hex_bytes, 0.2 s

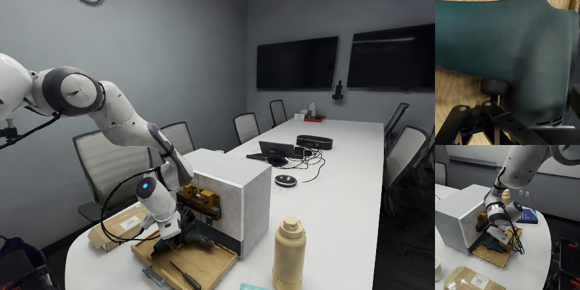R -139 611 707, 25 89 39, 48 -46 74, 78. Camera 664, -1 30 95, 100 3 0

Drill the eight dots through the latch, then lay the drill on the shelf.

7FF7FC7FF8008008001CF
